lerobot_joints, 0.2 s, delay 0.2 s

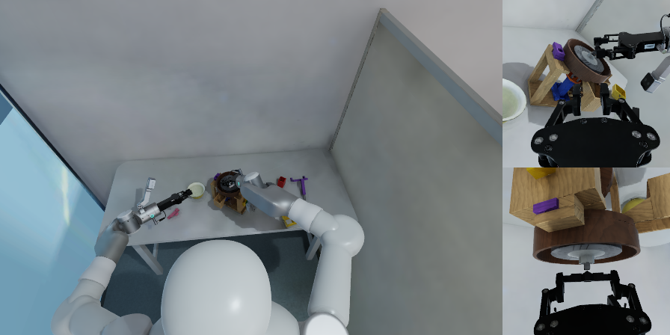R joints 92 20 -97 -70 -76 -35 18, 646 15 191, 62 41 -67, -57 82 -1, 57. L joints -41 51 48 -70 -87 19 -45, 576 193 189, 55 -83 -2, -65 -45 61, 21. Camera -57 -51 1142, 63 -3 -78, -3 -100 1
{"right_j1.pos": 91.6, "right_j2.pos": 20.5, "right_j3.pos": -96.7, "right_j4.pos": -69.5, "right_j5.pos": -75.8, "right_j6.pos": -35.5, "right_j7.pos": 18.1, "right_grip.pos": 81, "left_j1.pos": -41.2, "left_j2.pos": 50.6, "left_j3.pos": 47.7, "left_j4.pos": -70.3, "left_j5.pos": -86.8, "left_j6.pos": 18.6, "left_j7.pos": -45.0, "left_grip.pos": 30}

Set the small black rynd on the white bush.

{"right_j1.pos": 91.6, "right_j2.pos": 20.7, "right_j3.pos": -96.3, "right_j4.pos": -69.2, "right_j5.pos": -74.7, "right_j6.pos": -35.6, "right_j7.pos": 17.2, "right_grip.pos": 24, "left_j1.pos": -41.5, "left_j2.pos": 50.7, "left_j3.pos": 47.8, "left_j4.pos": -71.5, "left_j5.pos": -85.3, "left_j6.pos": 17.7, "left_j7.pos": -44.6, "left_grip.pos": 29}
